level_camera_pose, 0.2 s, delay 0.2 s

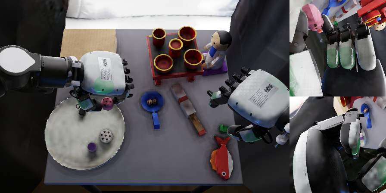R 173 573 215, -69 69 -20, 55 33 -76, 51, tips 36 108 76, 38 32 83, 11 74 12, 24 73 -4, 37 72 -19. L -85 619 262, 22 81 -55, 93 -1 35, 26, tips 50 -99 59, 49 -48 63, 29 -76 1, 46 -71 -7, 57 -73 -27. Camera 702, 0 91 41, 100 0 0
R543643304431569480555533424051t500500500i500500500m500500500r500500500l500500500 L479655315522581445593499535026t500500500i500500500m500500500r500500500l500500500

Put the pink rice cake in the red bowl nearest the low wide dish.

R543643304431569480555533424055i500501500 L493649324524581447593497537015
